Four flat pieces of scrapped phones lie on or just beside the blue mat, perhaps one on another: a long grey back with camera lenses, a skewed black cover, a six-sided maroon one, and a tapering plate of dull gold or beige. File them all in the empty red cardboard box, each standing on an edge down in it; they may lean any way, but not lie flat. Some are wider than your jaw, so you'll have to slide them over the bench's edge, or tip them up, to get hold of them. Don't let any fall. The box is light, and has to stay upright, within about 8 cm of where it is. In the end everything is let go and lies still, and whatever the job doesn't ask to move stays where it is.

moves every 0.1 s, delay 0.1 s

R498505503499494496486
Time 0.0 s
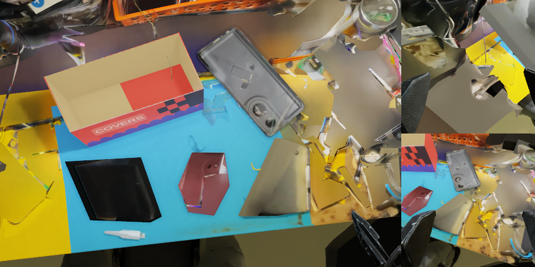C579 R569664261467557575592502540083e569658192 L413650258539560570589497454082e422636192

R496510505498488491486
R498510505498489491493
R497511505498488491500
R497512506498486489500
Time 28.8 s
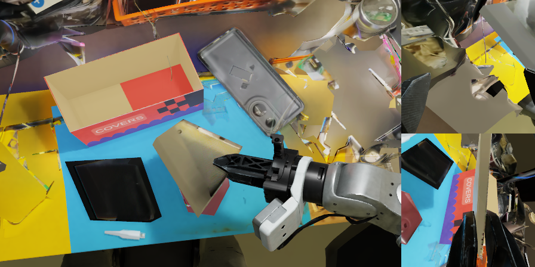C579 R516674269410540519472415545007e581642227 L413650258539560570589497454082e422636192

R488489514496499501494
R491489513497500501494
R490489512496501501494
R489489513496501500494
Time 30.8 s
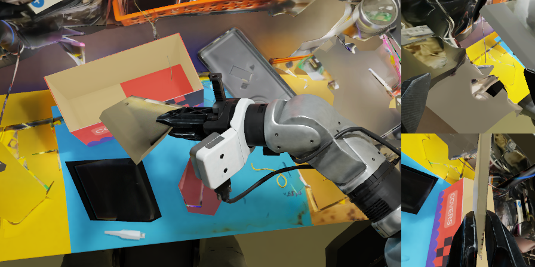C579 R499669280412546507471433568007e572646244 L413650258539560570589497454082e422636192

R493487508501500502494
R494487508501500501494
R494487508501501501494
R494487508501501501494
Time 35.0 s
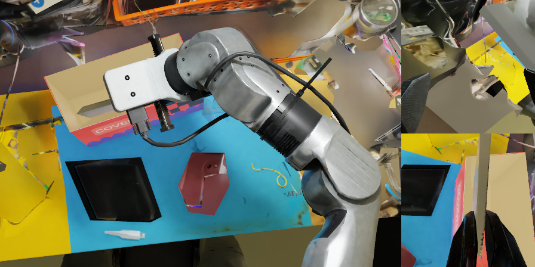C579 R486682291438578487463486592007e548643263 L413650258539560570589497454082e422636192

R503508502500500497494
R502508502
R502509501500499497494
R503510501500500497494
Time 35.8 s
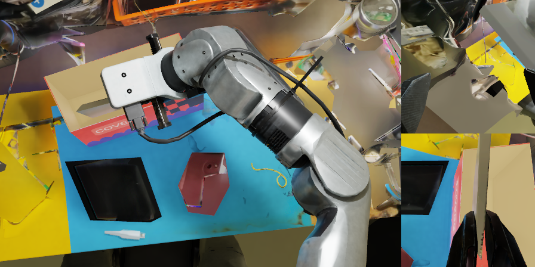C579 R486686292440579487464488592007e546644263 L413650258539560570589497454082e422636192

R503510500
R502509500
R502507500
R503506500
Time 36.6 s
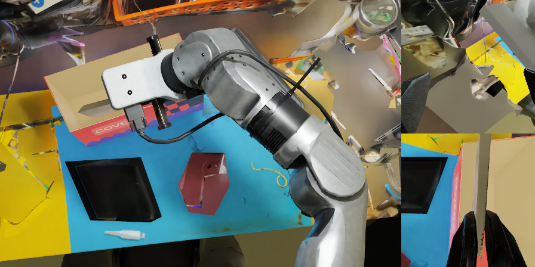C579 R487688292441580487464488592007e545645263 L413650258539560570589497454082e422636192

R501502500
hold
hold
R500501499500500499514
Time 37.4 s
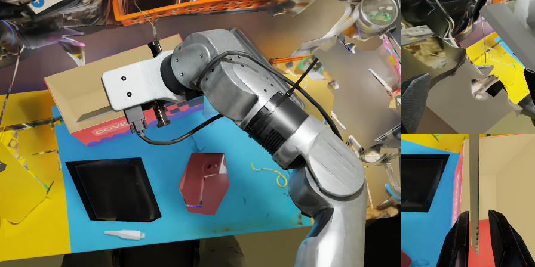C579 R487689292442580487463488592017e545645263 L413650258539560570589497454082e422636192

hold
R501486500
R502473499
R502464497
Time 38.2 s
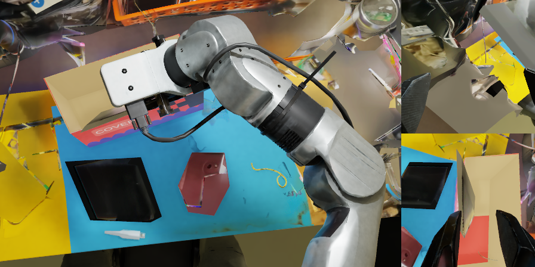C579 R488676290443581486458486590041e548639264 L413650258539560570589497454082e422636192

R512505493509480503516
R512506494510480503506
R512506493509479503500
R512507493509479503500
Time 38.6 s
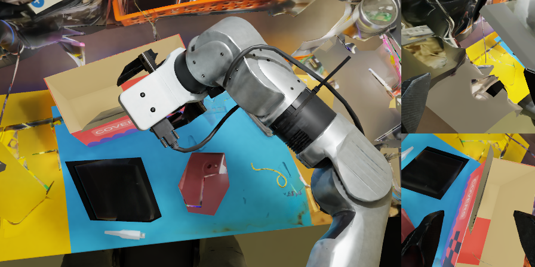C579 R492678287445581480438477575066e551641263 L413650258539560570589497454082e422636192

R512507494509479502500
R512507493509479502500
R512508493509479502500
R512509492509479502500e500498500
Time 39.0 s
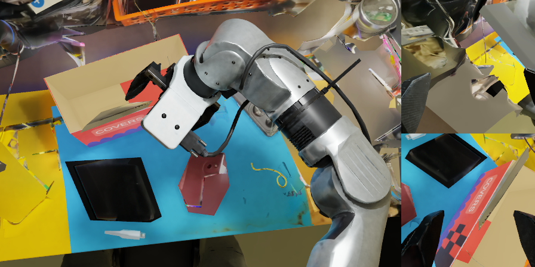C579 R497681284450583475421468553066e551643262 L413650258539560570589497454082e422636192

R512509492510479501500e500496501
R513511491509479500500
R512511492509479500500
R513512493510480499500
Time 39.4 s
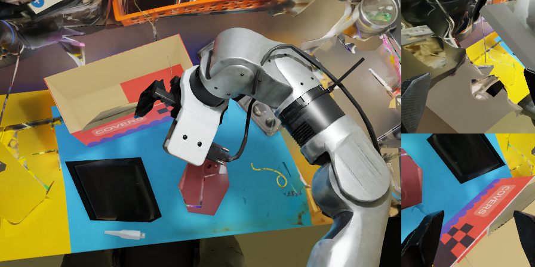C579 R501684281456586473411463527066e551642262 L413650258539560570589497454082e422636192

R513513492510480498500
R509509495506487499500
R509510495506488499500e500496501
R509512494507486499500e501497500
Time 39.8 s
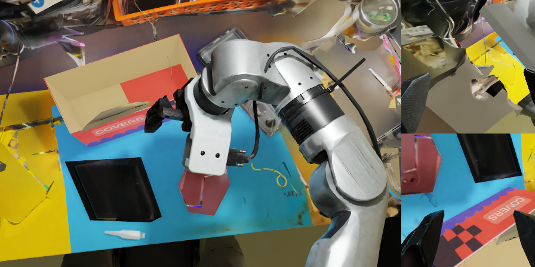C579 R505687279463589474407463503066e550643262 L413650258539560570589497454082e422636192

R509510494506488498500
R509511494507488497500
R509512494508486497500
R508510496507489498500
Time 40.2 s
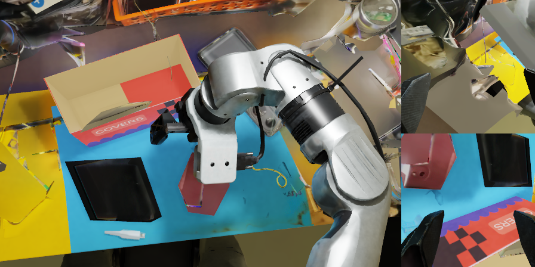C579 R508691277470593477407466485066e551642262 L413650258539560570589497454082e422636192

R508510497507489498500
R507512496508488497500
R507511496508489497500
R506511496508490497500
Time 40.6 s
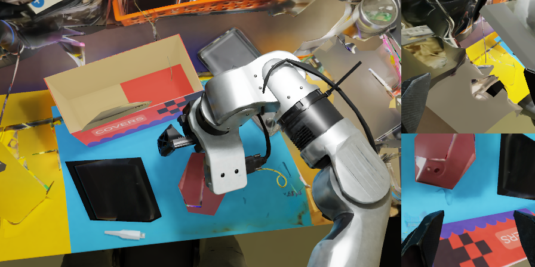C579 R511695276477596483409472468066e552644262 L413650258539560570589497454082e422636192

R506511497508491498500
R507511498508492497500
R505508498507493498500
R504508498506494497500
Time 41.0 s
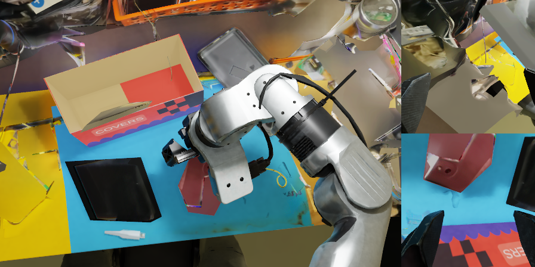C579 R513699275482598490413479455066e553646260 L413650258539560570589497454082e422636192

R504508498506495497500
R504509498505496497500
R503508498505496498500
R503507499504497498500
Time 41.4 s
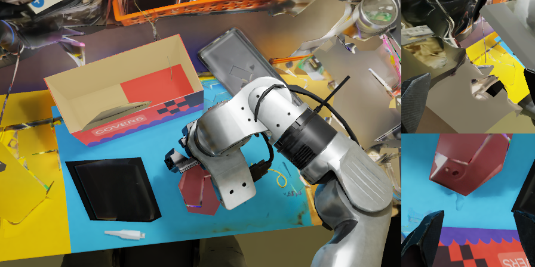C579 R514701275486599496416486448066e554648259 L413650258539560570589497454082e422636192

R502507498504497499500
R502506498502498499500
R502505497502498499500
R502505498503498499500
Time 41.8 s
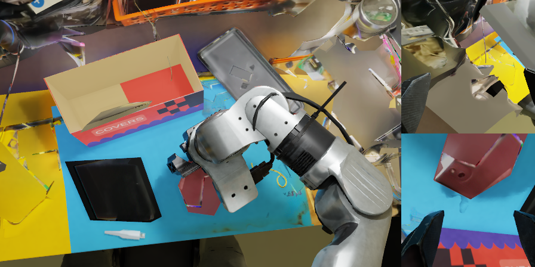C579 R515703275488599500418491444066e554650258 L413650258539560570589497454082e422636192

R502507497503498498500
R502507498504498498500
R502507498503498498500
R502507497503497498500e502501498
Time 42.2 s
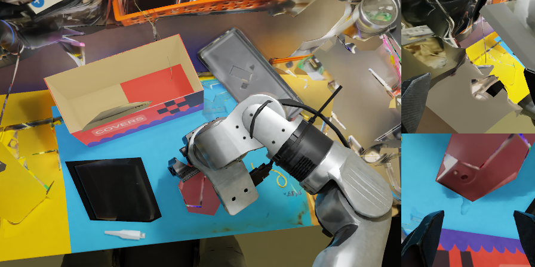C579 R515705275490599505419495441066e555651258 L413650258539560570589497454082e422636192

R502507498503497498500
R503508496503497498500
R503507497503498498500
R502506496
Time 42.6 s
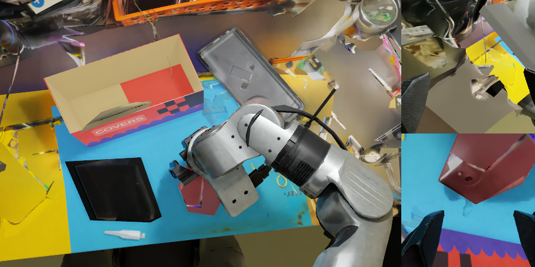C579 R516706275492599510421500438066e555651257 L413650258539560570589497454082e422636192

R502504497
R502504497
R502503496
R502503496
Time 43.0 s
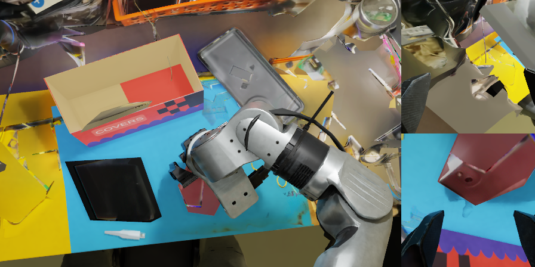C579 R516707275493599511422501438066e555652257 L413650258539560570589497454082e422636192

R501502497
R501502498
hold
hold
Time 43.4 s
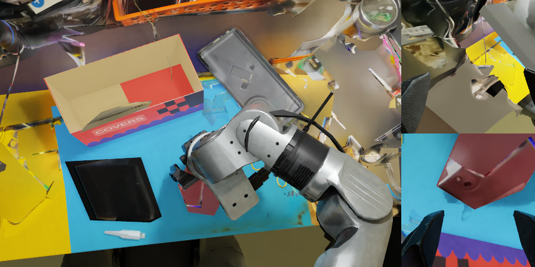C579 R516707274493599510422501438066e555652257 L413650258539560570589497454082e422636192

hold
hold
R499506500
R499512500
R499513501
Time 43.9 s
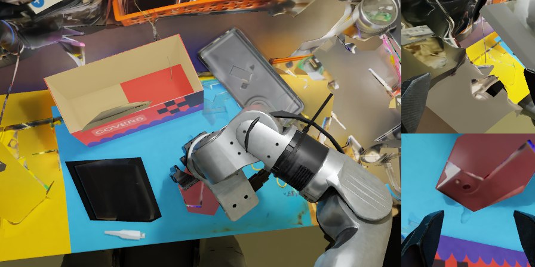C579 R516709274493599509422500438066e555653256 L413650258539560570589497454082e422636192

R500510501
R500508501
R503505496
R506503491501499501500
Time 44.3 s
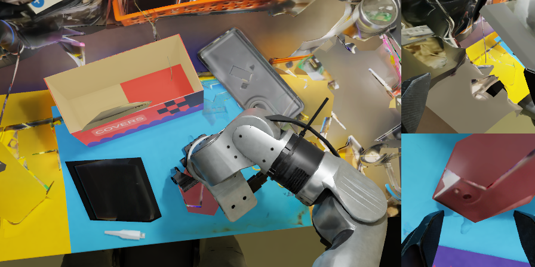C579 R517712274493599510422501438066e555655255 L413650258539560570589497454082e422636192

R509503488500498500500
R511503486499496499500
R512503485499496499500
R513503484499495499500
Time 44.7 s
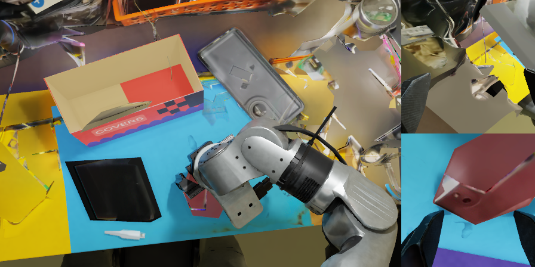C579 R519712272492599512422501437066e558655253 L413650258539560570589497454082e422636192

R513503484498495499500
R513502484498495500500
R514502484499495499500
R513502484499495499500
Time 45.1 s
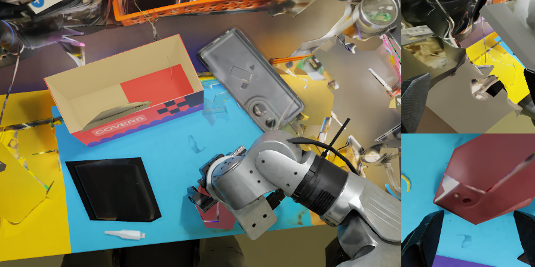C579 R523712267492599511425501434066e563655250 L413650258539560570589497454082e422636192

R512503485499495499500
R512502487499495500500
R512502487499496500500
R512502488499496499500
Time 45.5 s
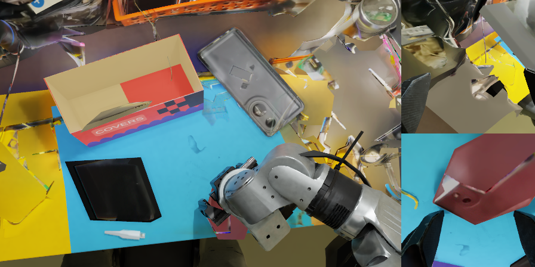C579 R527712263491599511428501430066e567654246 L413650258539560570589497454082e422636192

R511502489499496499500
R510503490498496499500
R508502491
R508502491
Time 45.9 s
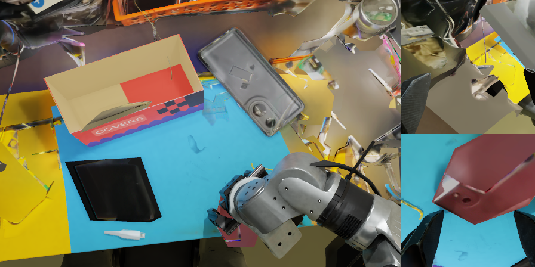C579 R530712261490599510431501428066e569654244 L413650258539560570589497454082e422636192

R509502491499498499500
R508501492
R507501493e506493497
R507500494499498499500e505492498
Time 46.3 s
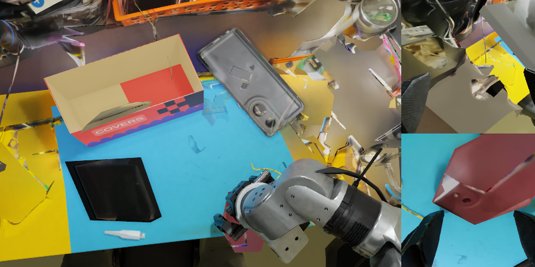C579 R532712258490599510432501427066e571653242 L413650258539560570589497454082e422636192

R504501494
R501493497
R500485498
R500487498
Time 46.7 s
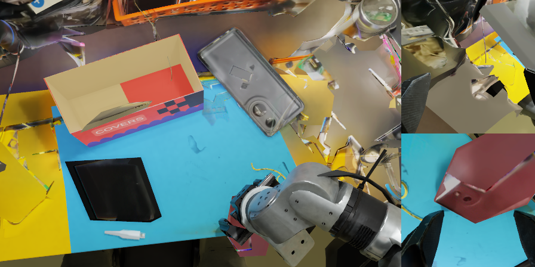C579 R534710258491599509433501425066e572650242 L413650258539560570589497454082e422636192

R499495496
R500499498
hold
hold
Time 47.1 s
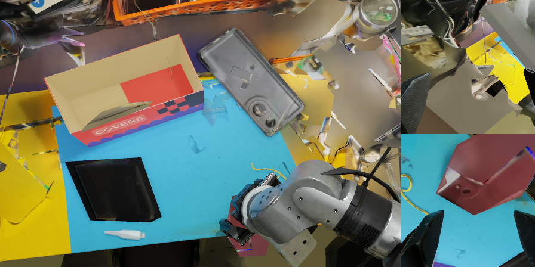C579 R533708257491599509433500425066e573649242 L413650258539560570589497454082e422636192

R502499496499506505467
R505499494499512510467
R506498495500516513481
R503496499502516515500
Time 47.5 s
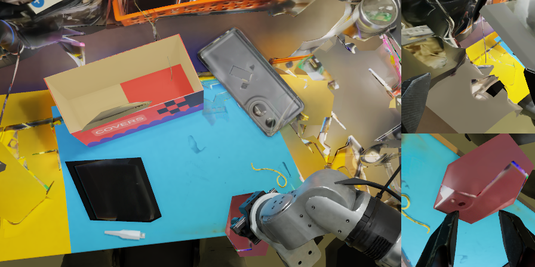C579 R535708254485599506427493432035e576647237 L413650258539560570589497454082e422636192

R502496499503516515500
R502496500503516515500
R502495501503516515500
R503495500502516515500
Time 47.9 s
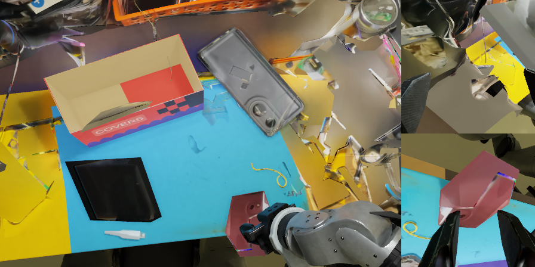C579 R537708250471595511416480450034e581642226 L413650258539560570589497454082e422636192

R504495500502516515500
R504496500503516515500
R504496500503516515500
R505496500503517514500
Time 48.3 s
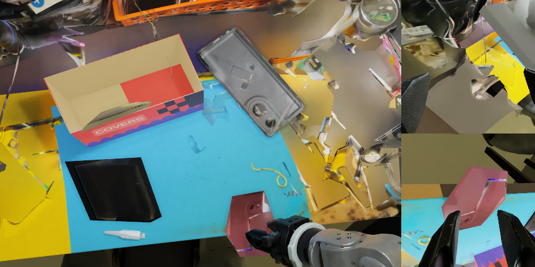C579 R538707248457589518412464469034e582635218 L413650258539560570589497454082e422636192

R506496500502517514500
R506496499502517514500
R507497497501517514500
R507498495501517514500
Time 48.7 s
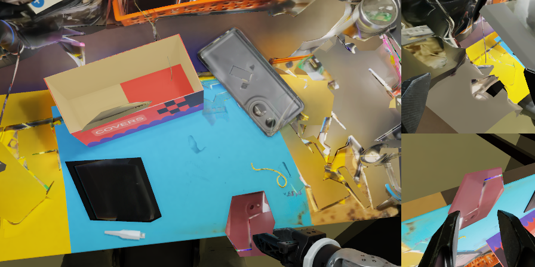C579 R540706246448580530415450486034e582630214 L413650258539560570589497454082e422636192

R507498494500517514500
R507499492500517514500
R507500489499517514500e499507481
R507501488499517514500
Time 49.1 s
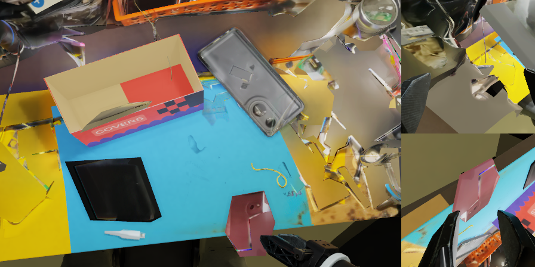C579 R541705245442569543424436501034e582630210 L413650258539560570589497454082e422636192

R506500489500517514500
R506500490500517514500
R505501486500517514500
R503502483499516513500
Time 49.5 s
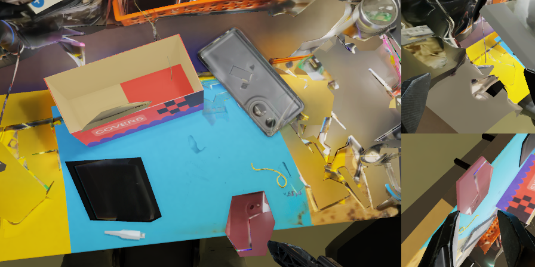C579 R542704244441557557438423514034e581634203 L413650258539560570589497454082e422636192

R502503485499511509500
R501504486498510509500
R500506485498511510500
R500506485498510509500
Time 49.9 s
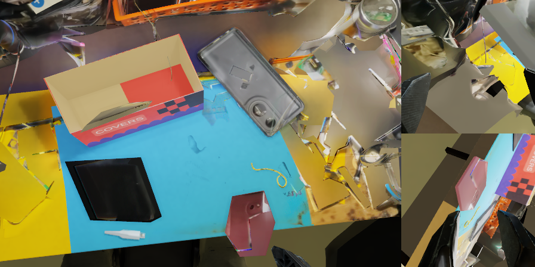C579 R543704242443548567451415519034e579637198 L413650258539560570589497454082e422636192

R499507486498509508500
R499508487497508507500
R498509488497508508500
R498509488497507507500
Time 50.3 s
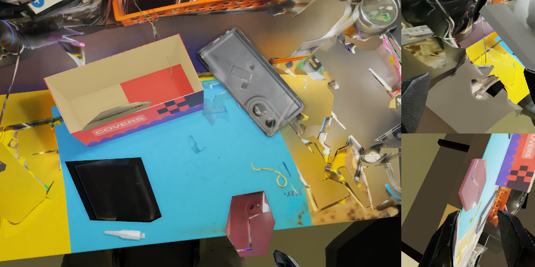C579 R543705241447541574462410523034e577641194 L413650258539560570589497454082e422636192

R498507488497505506500
R498507489497504505500
R497508490497504505500
R497509490496504505500
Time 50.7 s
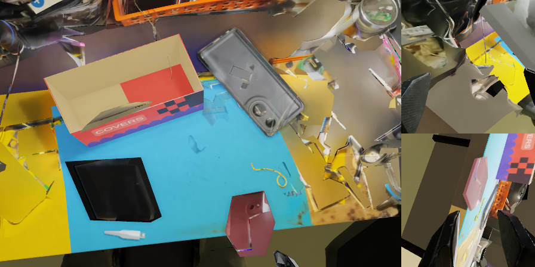C579 R543706241450537578469408524034e575645192 L413650258539560570589497454082e422636192

R497509489496504505500
R497508490496504505500
R497509490497504505500
R497509490497504505500
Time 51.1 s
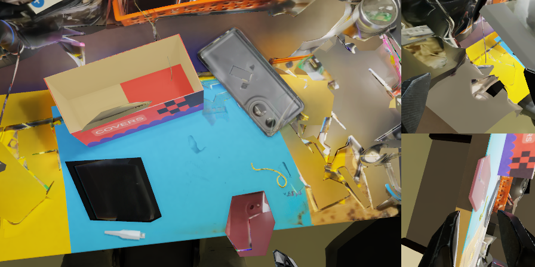C579 R543708241452535581475407525034e574648191 L413650258539560570589497454082e422636192

R496509489496503504500
R496506489496502503500
R496504489496501502500
R497503490497500502500
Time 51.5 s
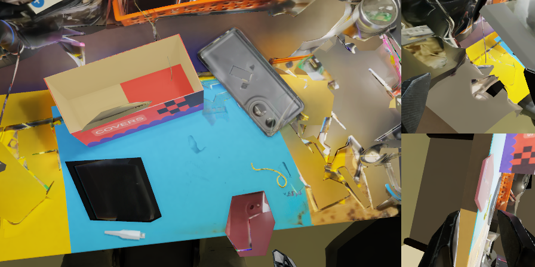C579 R543710241454533582478406526034e573650191 L413650258539560570589497454082e422636192

R497503490497500502500
R496503490497500501500
R497502492
R498501495
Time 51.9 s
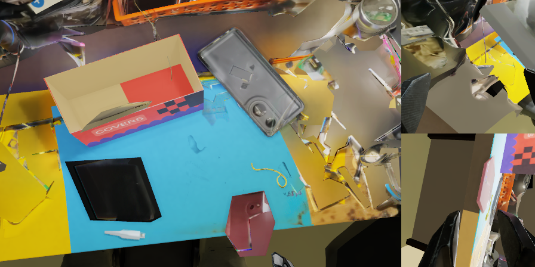C579 R542710240454534582480406528034e573650190 L413650258539560570589497454082e422636192

R499501497
R499501498
hold
hold
hold
